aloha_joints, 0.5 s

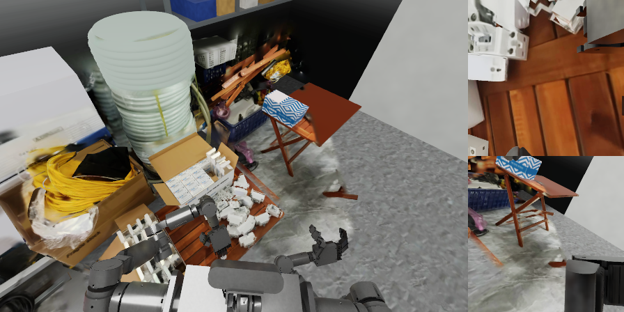R joints -111 105 -141 104 53 116 128, 364 -429 206, 93 0 -37, 12 95 30, 124, tips -60 -28 152, -103 -170 146, -79 -190 142, -6 -90 64. L joints -124 -100 151 -70 -63 91 83, 324 152 77, 43 59 -68, -22 -66 -71, 109, tips -60 56 144, -86 178 129, -65 205 125, -11 105 33. Camera -44 32 1254, 64 2 -77, 7 -100 3
[-2.165, -1.746, 2.636, -1.218, -1.103, 1.593, 1.450, 0.85, -0.060, 0.056, 0.144, -0.086, 0.178, 0.129, -0.065, 0.205, 0.125, -0.011, 0.105, 0.033, -1.935, 1.834, -2.468, 1.823, 0.928, 2.022, 2.231, 1.00, -0.060, -0.028, 0.152, -0.103, -0.170, 0.146, -0.079, -0.190, 0.142, -0.006, -0.090, 0.064]

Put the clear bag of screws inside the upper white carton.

[-2.032, -1.795, 2.663, -1.382, -0.976, 1.641, 1.315, 0.87, -0.060, 0.056, 0.144, -0.086, 0.177, 0.130, -0.064, 0.204, 0.126, -0.011, 0.105, 0.033, -1.935, 1.834, -2.468, 1.823, 0.928, 2.022, 2.231, 1.00, -0.060, -0.028, 0.152, -0.103, -0.170, 0.146, -0.079, -0.190, 0.142, -0.006, -0.090, 0.064]
